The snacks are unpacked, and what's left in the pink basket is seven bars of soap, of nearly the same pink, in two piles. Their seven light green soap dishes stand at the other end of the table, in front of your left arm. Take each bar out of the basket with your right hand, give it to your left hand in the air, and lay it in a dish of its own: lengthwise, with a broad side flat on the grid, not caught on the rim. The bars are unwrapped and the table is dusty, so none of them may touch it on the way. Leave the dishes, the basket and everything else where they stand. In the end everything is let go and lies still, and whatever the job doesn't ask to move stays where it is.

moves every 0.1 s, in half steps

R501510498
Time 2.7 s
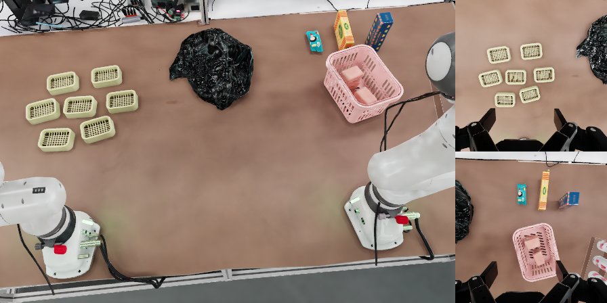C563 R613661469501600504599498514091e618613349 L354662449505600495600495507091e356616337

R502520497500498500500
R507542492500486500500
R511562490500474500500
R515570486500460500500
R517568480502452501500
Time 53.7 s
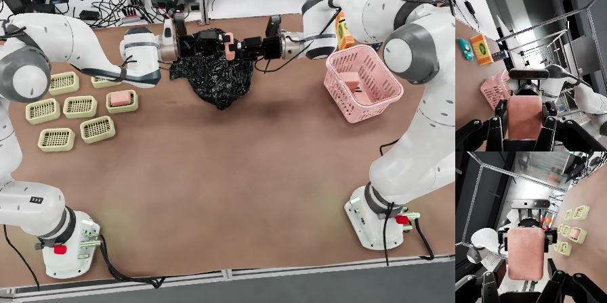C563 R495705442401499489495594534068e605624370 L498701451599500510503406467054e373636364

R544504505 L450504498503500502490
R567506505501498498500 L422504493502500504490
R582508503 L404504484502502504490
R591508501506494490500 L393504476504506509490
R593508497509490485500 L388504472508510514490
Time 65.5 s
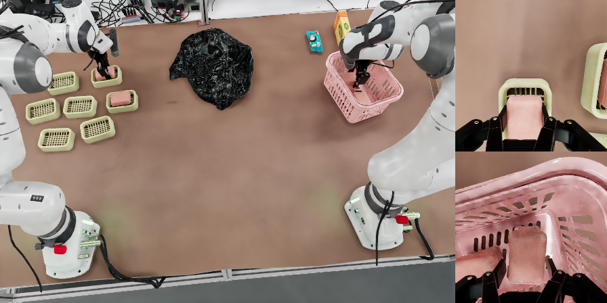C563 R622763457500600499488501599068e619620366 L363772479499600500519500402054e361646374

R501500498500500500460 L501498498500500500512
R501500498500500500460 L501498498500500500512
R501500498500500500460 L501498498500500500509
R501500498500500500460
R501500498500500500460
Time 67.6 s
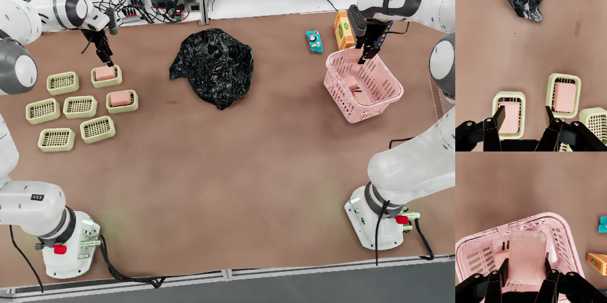C563 R614726454490599491492508599056e620613348 L378745472514599491526488404066e360635365

R422434498477526523490 L595456485483474459500
R414446500473528526490 L597452486483472459505
R412456503473528526490 L599448487484472457505
R408470505471528525490 L599448487484472457506
R405480506471528525490 L597446486484472457500
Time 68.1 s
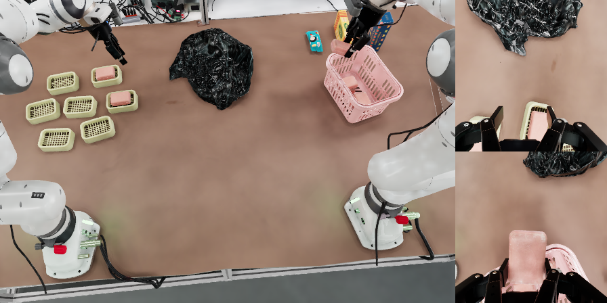C563 R598716451468592479504524597056e619614351 L395738467538591484534471411072e359634364

R404488505468528525490 L595446485483472459500
R405490503468528525490 L595446485483472459500
R405490503468528525490 L595446482483472459500
R406490502468528525490 L594446480483472459500
R406488502468526525490 L592446476482472461500
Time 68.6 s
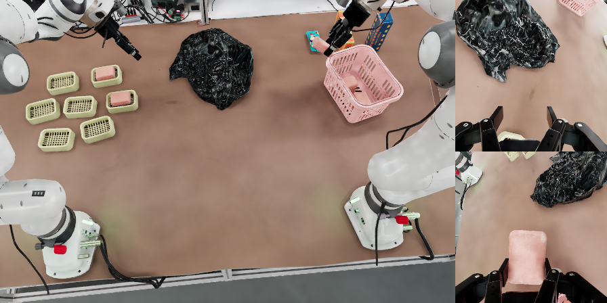C563 R579714450446578470511543590056e618616358 L412730463559578482537453420072e358634364

R407488500467526524490 L591446473482472461500
R406488497468526523490 L589446472482472461505
R406488497467526524490 L588444474482472461505
R406490497467526524490 L584446476482472461506
R406490493467526524490 L583446478482470461500
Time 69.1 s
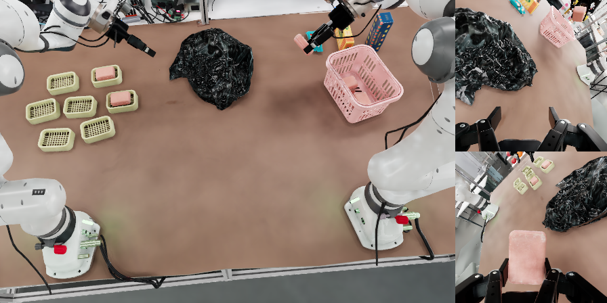C563 R560711449427559466513560579056e617619363 L429722457578560482534436431078e358631361

R407494491465526523490 L581448481482470461500
R408496487465526523490 L580448483482468464500
R407496484464526525490 L581450486482468464500
R406496481464526525490 L580450487481468465500
R406496481464526525490 L578450486483468466500
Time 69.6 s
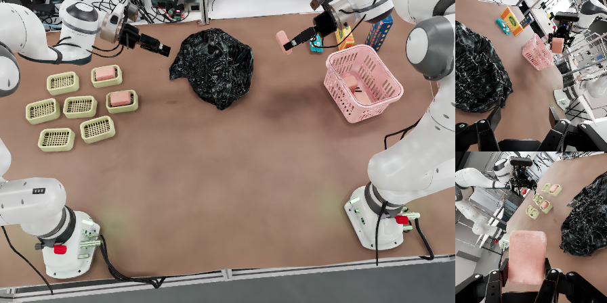C563 R542707448412536470509576564056e616620366 L447714451591538487525421444078e358629359

R406498481465526523490 L576452490483468466500
R406500481463526522490 L577454493484468465505
R408504482463526522490 L576458494486468466505
R407508484464524521490 L576464501486468466505
R407510484464524521490 L577468504485468467500
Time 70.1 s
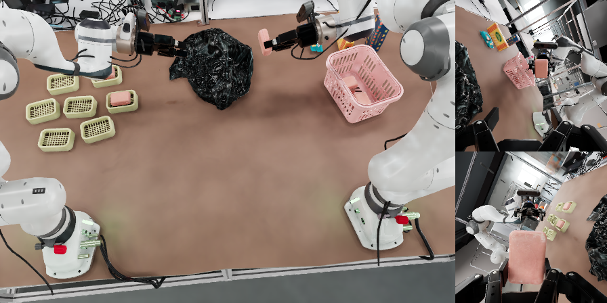C563 R524704446403511479499588548056e613622368 L464706447599516497513411457083e360628357

R407512484467520515490 L580472511485470470500
R405514483471518513490 L581478516488472474500
R405514483477512507490 L586486524489476479500
R405514483482508503490 L589494530491480483500
R432516485488504497490 L565500535495484490500
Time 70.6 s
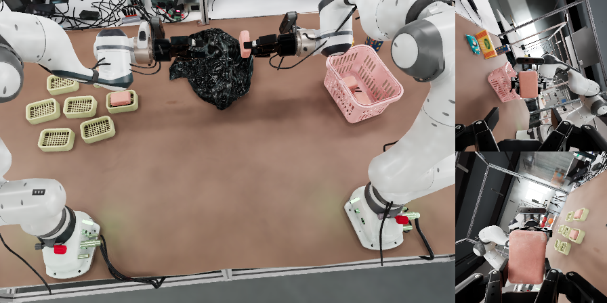C563 R506703444401497488493592537056e609623370 L480702443600503505505406465083e364628357

R442516488490502494490 L560500543497486493500
R452516494492502493490 L555498552497486493500
R454514498494502494490 L554496554499486495500
R454514498494502494490 L553498551499488495500
R456516499494500494490 L547500549499488495500
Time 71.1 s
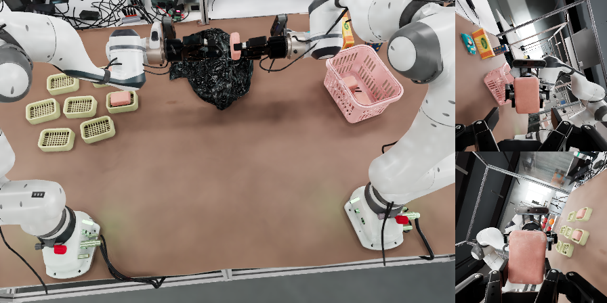C563 R499703442401496489493593536056e606624370 L489702444600502506504406465083e367631360

R461518500494500494490 L539502547499488495500
R467518501494500494490 L532502547499488495500
R473518502494500494490 L526502546499488495500
R478518501495500492490 L524500545499488495500
R480518502495500492490 L524500545498488496500
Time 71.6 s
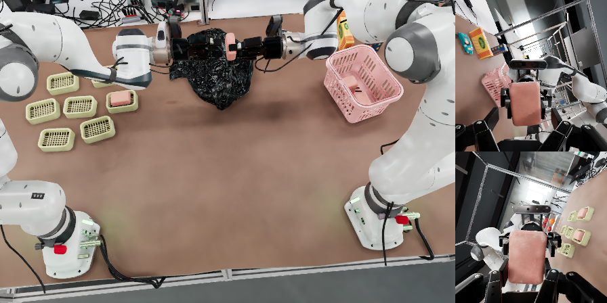C563 R495703442401496488492593536056e605624371 L493702445600502506504406465083e369633362

R481518500495500492490 L527502544498486496500
R484516500494500494490 L524502542498486496500
R484516500494500494490 L519502542498488496500
R486516501494502494490 L513502540498488496500
R487514502494500494490 L509502540498488496500
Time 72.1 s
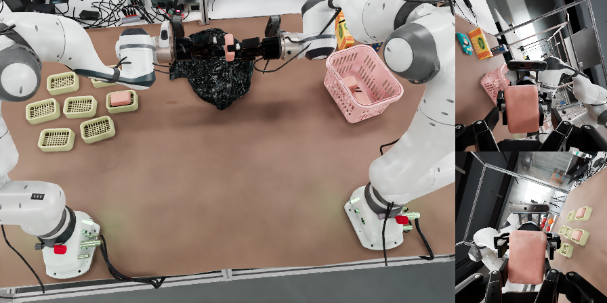C563 R494704442401498489494593536056e605625371 L496702445600502506504406465083e370634363

R491508499496500495490 L507502539498488496500
R496504500 L507502539498488496500
L508502533498490496500
L507502523499494497500
L504502512
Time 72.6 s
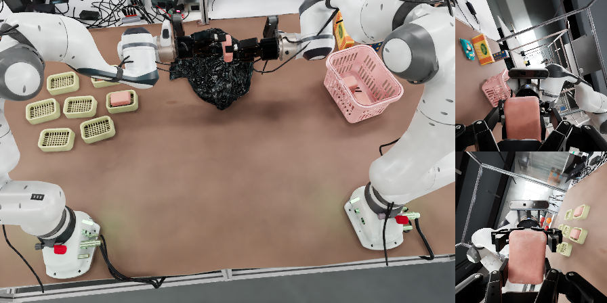C563 R493705442401499489495594534056e604625371 L497702450599500511504406467083e370635364

L501500505
hold
L498498496
L498498496
L498498496
L498498496
L498498496
L498498496
L498498496
L498498496
L498498496
L498498496
L498498496
L498500496
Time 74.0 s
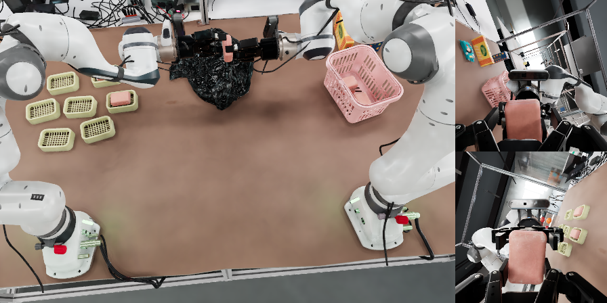C563 R493705442401499489495594534055e604625371 L497702451599500511504406466083e371636365

L498500496
L498502496
L499502495
L499504495
L498502496499500502460
L498502496500500500460
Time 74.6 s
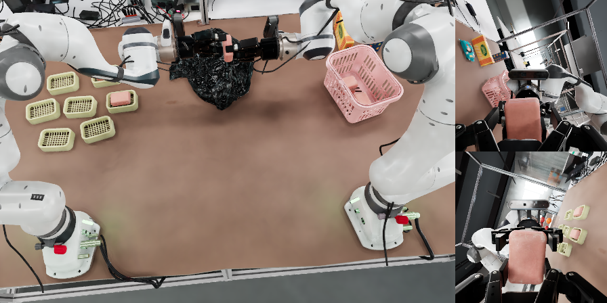C563 R493705442401499489495594534055e604625371 L497702450599500511504406466075e371636365

L498500499500500500460
L498500499500500500460
L501494498499500497460
L501494498499500497460
L501494498499500497460
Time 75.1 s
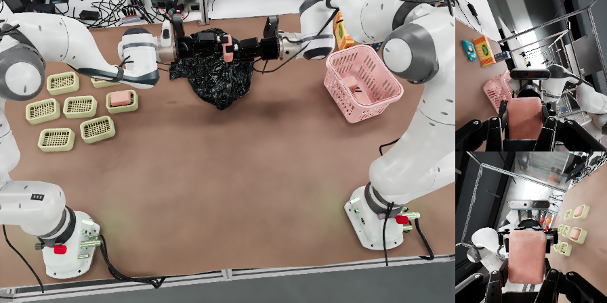C563 R493705442401499489495594534055e604625371 L497703450599501512505406466055e371636364

L501494498
L501494498
L500494500
L500494500
R500500500500500500514 L500494500
R501500498500500500514 L500496500
R501500498500500500514 L500496500
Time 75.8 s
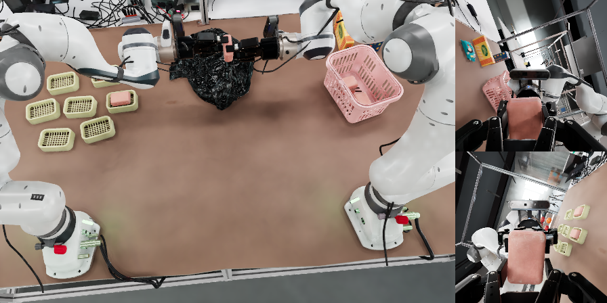C563 R493705442401499489495594534065e604625371 L497702450599500512504406467055e371636364

R501500498500500500508
hold
L498504503
L498504503
L498504503
L498504503
L498504503
L499504502
R515500502 L487504499
R528500503 L472504497
R555500505 L444504492502502504490
R578498507499500497500 L420502485503504507490
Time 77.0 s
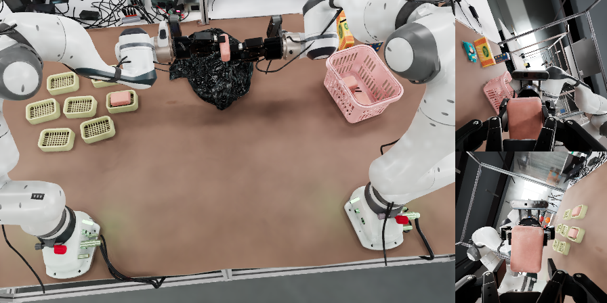C563 R497706442401500489496594535069e606624370 L493702451599500513504406467055e369635364

R589498507 L407500479503506507490
R594498503499502490500 L402504469508512514490
R593498497499502483500 L402510462508516521490
R591498492497500477500 L404512458511518525490
R590498486499502471500 L407516456510520530490
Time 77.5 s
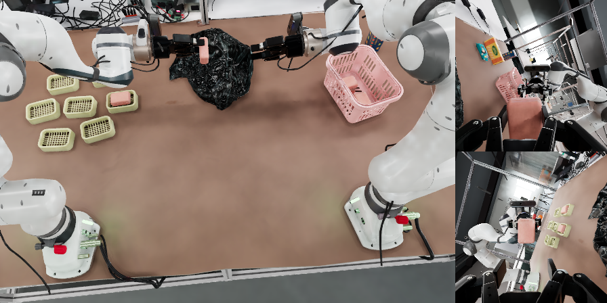C563 R516707443401510489505593536069e611620365 L474704449599509509511408462055e363628358

R590502486499502467500 L410520455512522535490
R589508484501504463500 L411526454512524538490
R587510483499504462500 L414528453512524538490
R587512480499506462500 L414532453512524538490
R587514480499506462500 L414534453514524539490
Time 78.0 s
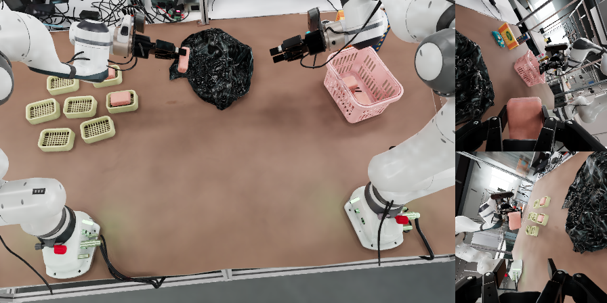C563 R534710440406533489527589537069e615615353 L457710444595531499527416452055e361623350

R587514480502506462500 L414536453514524539490
R587514480502506462500 L413536455514524539490
R587512480501506463500 L413534455512524538490
R587512480501506463500 L412534456511524539490
R589512481501506463500 L412534456511524539490
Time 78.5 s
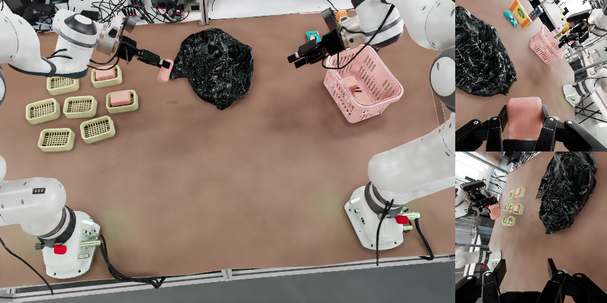C563 R551714436417555491549579537069e617612340 L441718438584553491538429441055e361619344

R589512481501506463500 L411534458513522540490
R587512483501506463500 L411534458514522539490
R587512483503506464500 L408536459514522539490
R587512483504506463500 L407536460515522542490
R587510483504506463500 L405538464516522543490
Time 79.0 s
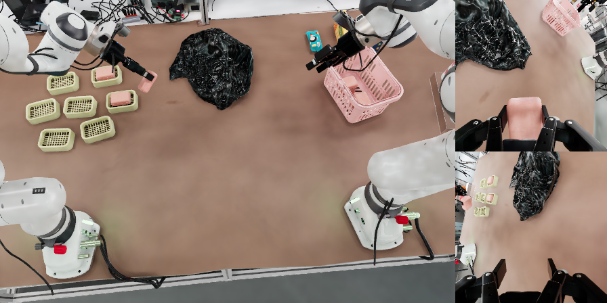C563 R570718432433574493567564538069e618611330 L425724431569572486545444430055e361616337

R587510483504506463500 L406538467517522541490
R586510484503506464500 L407538468517520541490
R585512486503506464500 L406538469519522542490
R584514488504506463500 L406536469519522542490
R583516489504506463500 L406534469519524542490
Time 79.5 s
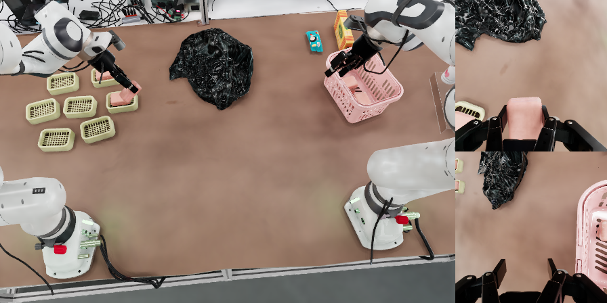C563 R588721428454588495581545537069e618611322 L409732425548587486547462421055e361614331

R582518491504504463500 L405534471519524542490
R583518494506504464500 L404532470519524542490
R584520497506504464500 L404532473519524542490
R584522499506504464500 L404530473520524540490
R585524502504504463500 L404530473520522540490
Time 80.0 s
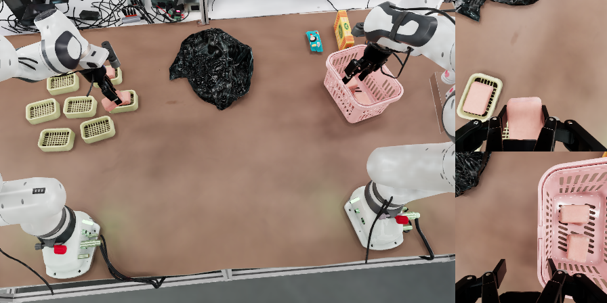C563 R606726426477597497590523537069e616611318 L392740419524597491543481412055e362612324

R583526506504504465500 L404528473518522539490
R579526508505504468500 L406526474517520538490
R553518509504504477500 L433514483514516527490
R547518512503502483500 L440512487511512521490
R540516515502502489500 L444508492510510515490
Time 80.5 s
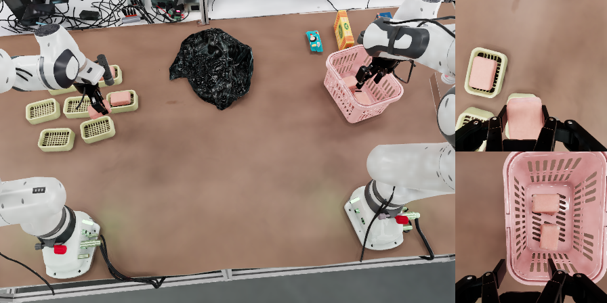C563 R620731426494600499593506536069e614611318 L378746414508600496538493408055e363611319

R541516518502502492500 L443508494508510514490
R538518518501502494500 L448508497509510512490
R533518520501502494500 L454504498507510511490
R525520520 L463502499507512511490
R518518520 L468498502507512509490
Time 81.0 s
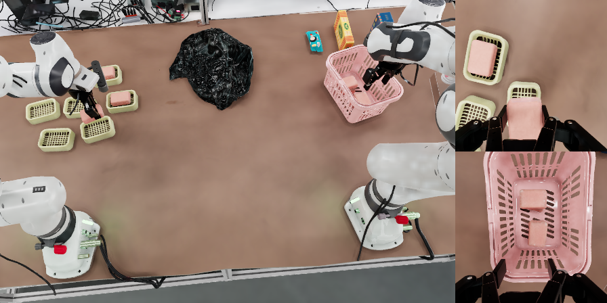C563 R627733425498600500594502535069e614611319 L371749412503600497538496408055e362611318

R514516520 L474496505507512509490
R513516522 L475494506505512508490
R515516521 L475494506505512508490
R517516522 L474496505506510506490
R514514520 L475494506506510506490
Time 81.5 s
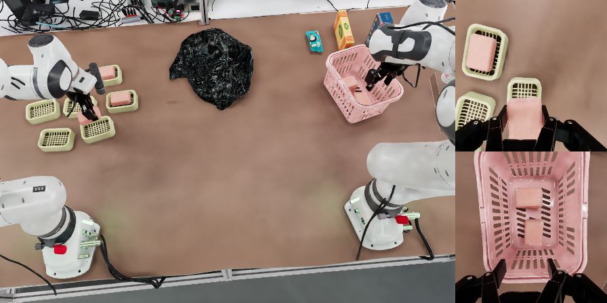C563 R629734426499600500594501533069e614611320 L368750411502600497538497408055e362611318

R508512521 L480494506506510506490
R504510521 L485490510506512506490
R502508520 L489488510506512506490
R502508520 L491488511506512506490
R502508520 L491488511506510506490
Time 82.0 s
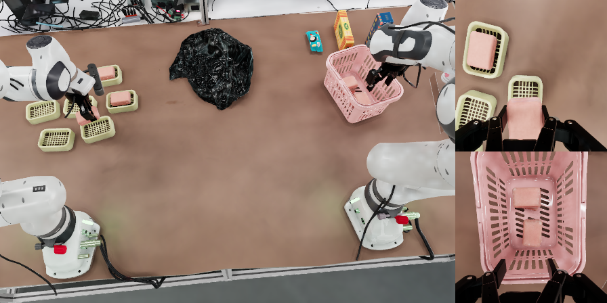C563 R630735426499600500594501533069e615611321 L367750411501600499536498407055e362611317

R500506519 L492490509504508505490
R500504516 L495494504502506504490
R499500513
R499498509
R498496503
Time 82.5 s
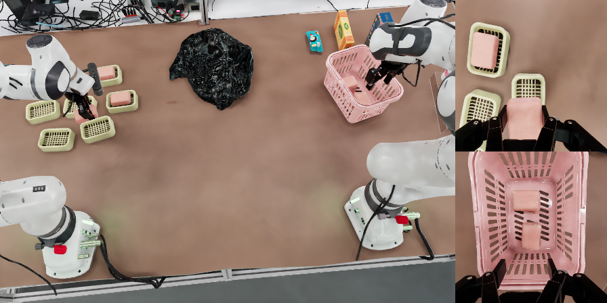C563 R630736429498600500594502535069e616611324 L366749411499600500533500406055e362611316

R498496499
R498496496
R499498495
R497498493
R497498493
R497498493
R497498493
R497498493
R497498493
R499498495
R499498495
R500498496
R499498497
R499498497
R499498497
hold
